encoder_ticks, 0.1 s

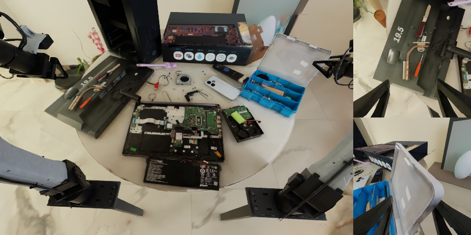R joints -42 137 109 -26 -73 -46, 501 -545 139, 77 59 -23, 58 -80 -11, 61. L joints 28 84 80 -60 16 30, 323 433 209, 49 -4 -87, -8 -100 0, 71. Camera -77 -2 556, 57 5 -82, 5 -100 -3
1569,3603,3285,1757,1217,1529,61,2370,3008,2957,1361,2226,2384,71

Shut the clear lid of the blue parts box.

1563,3519,3202,1662,1209,1321,61,2370,3008,2957,1361,2226,2384,70
